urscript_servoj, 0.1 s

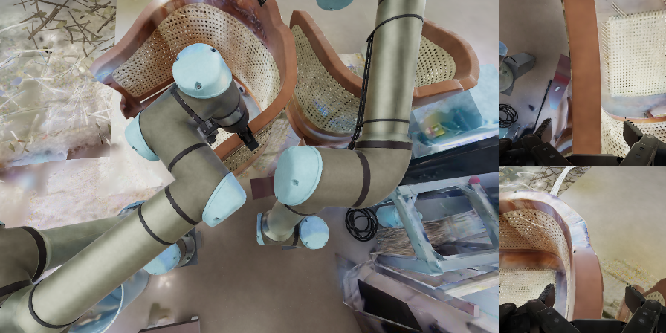R joints 79 -74 54 -94 -68 141, 710 -176 879, 45 29 -85, 54 -84 0, 88. L joints 30 -106 97 -98 -92 6, 328 -49 775, 12 -26 -96, 91 42 0, 88. Camera 79 7 1313, 25 -10 -96, -14 -99 7
servoj([1.3704, -1.2949, 0.9497, -1.6475, -1.1861, 2.4595]) # right
rq_move(0) # right
servoj([0.5238, -1.8567, 1.6845, -1.7042, -1.6074, 0.0979]) # left
rq_move(0) # left

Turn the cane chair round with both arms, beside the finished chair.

servoj([1.3909, -1.2801, 1.0010, -1.7210, -1.1940, 2.4786]) # right
rq_move(45) # right
servoj([0.5209, -1.8445, 1.7519, -1.7837, -1.6037, 0.0877]) # left
rq_move(47) # left
